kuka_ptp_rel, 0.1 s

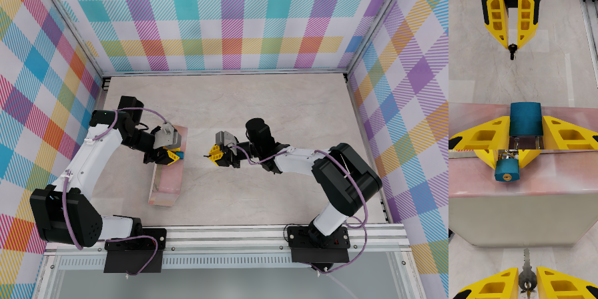R joints 39 97 43 27 -50 -20, 246 44 148, -1 96 -29, 100 0 -2, 13. L joints -8 79 66 -70 44 78, 230 156 201, -1 -70 -71, -100 -1 2, 24. Camera -121 -3 913, 45 1 -89, -1 -100 -1

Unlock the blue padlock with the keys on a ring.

R: PTP_REL {A1 -1.70, A2 -0.36, A3 -0.41, A4 -0.67, A5 -1.22, A6 -1.14}
R: GRIP(0.0)
L: PTP_REL {A1 -2.23, A2 0.34, A3 0.54, A4 0.69, A5 -2.22, A6 -2.47}
L: GRIP(0.0)
